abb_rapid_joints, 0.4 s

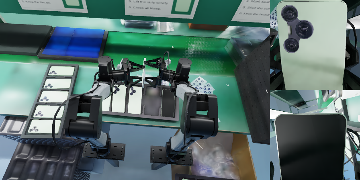R joints -1 93 46 35 -78 91, 356 -14 213, 23 97 -4, -23 1 -97, 98. L joints 0 86 42 31 75 -89, 335 8 219, 26 -96 -7, 23 -1 97, 70. Camera -126 16 832, 51 2 -86, 7 -100 1
T_ROB_R: MoveAbsJ [-1.2,93.5,45.9,35.1,-77.9,90.9], vmax, fine, tool0;
T_ROB_R: g_MoveTo 97.9;
T_ROB_L: MoveAbsJ [0.4,86.3,41.7,30.8,74.9,-89.2], vmax, fine, tool0;
T_ROB_L: g_MoveTo 70.2;

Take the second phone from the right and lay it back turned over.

T_ROB_R: MoveAbsJ [-1.2,93.5,46.2,35.1,-77.9,91.0], vmax, fine, tool0;
T_ROB_R: g_MoveTo 94.4;
T_ROB_L: g_MoveTo 59.7;
